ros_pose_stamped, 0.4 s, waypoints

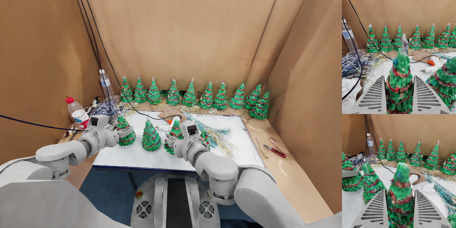R 202 8 124, 83 29 -47, 33 -94 0, 73. L 258 260 112, 86 -22 -47, -25 -97 0, 73. Base. Camera -229 28 595, 77 0 -63, 0 -100 0
right_pose: {position: {x: 0.2023, y: 0.0081, z: 0.1244}, orientation: {x: -0.844, y: -0.146, z: -0.509, w: 0.086}}
right_gripper: {position: 0.0734}
left_pose: {position: {x: 0.2578, y: 0.2601, z: 0.1116}, orientation: {x: 0.850, y: -0.108, z: 0.512, w: 0.065}}
left_gripper: {position: 0.0735}
base: {forward: 0.0000, left: 0.0000, turn_left: 0.000}

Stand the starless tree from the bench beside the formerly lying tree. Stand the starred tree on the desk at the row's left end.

right_pose: {position: {x: 0.2032, y: 0.0085, z: 0.1087}, orientation: {x: -0.844, y: -0.145, z: -0.509, w: 0.088}}
right_gripper: {position: 0.0686}
left_pose: {position: {x: 0.2560, y: 0.2599, z: 0.1011}, orientation: {x: 0.850, y: -0.108, z: 0.511, w: 0.066}}
left_gripper: {position: 0.0682}
base: {forward: -0.0002, left: -0.0001, turn_left: 0.000}
